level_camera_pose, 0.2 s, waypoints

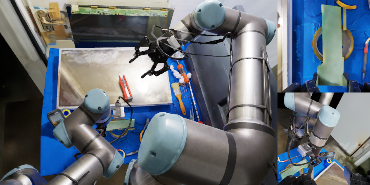R 61 645 373, -73 53 -44, -67 -40 63, 64. L -65 901 230, 0 100 0, 11 1 -99, 50. Camera 975, 9 91 40, 99 -10 0
R515661343427553456433460563064 L484725307500600500511501401050

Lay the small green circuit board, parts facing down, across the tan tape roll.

R515661343427552456433460563064 L484730307500600500511500401025
